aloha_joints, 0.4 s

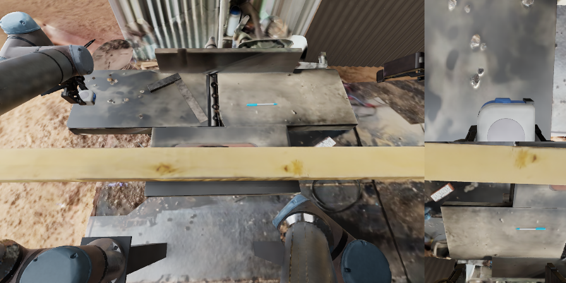R joints 45 -126 109 -94 -70 -42, 377 -405 428, 48 2 -88, -2 100 1, 87. L joints 92 -67 98 -120 -91 -90, 593 509 93, 0 0 -100, -100 -5 0, 61. Camera 69 6 752, 44 -2 -90, -2 -100 1
[1.613, -1.169, 1.710, -2.103, -1.584, -1.565, 0.69, 0.784, -2.199, 1.908, -1.632, -1.214, -0.726, 1.00]

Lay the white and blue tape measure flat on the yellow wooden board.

[1.613, -1.181, 1.717, -2.099, -1.584, -1.563, 0.23, 0.784, -2.199, 1.908, -1.632, -1.214, -0.726, 1.00]
